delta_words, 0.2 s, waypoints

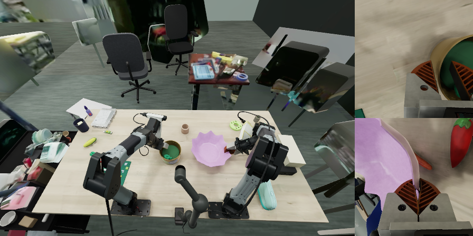R 281 779 405, -66 75 7, 74 67 -12, 5. L -112 782 449, 22 93 28, 92 -11 -37, 31. Camera 877, -1 75 66, 100 1 0

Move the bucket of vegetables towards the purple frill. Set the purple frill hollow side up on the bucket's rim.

R right 0 close 5 L right 1 up 38 near 2 tipaway 4 tipright 1 open 1
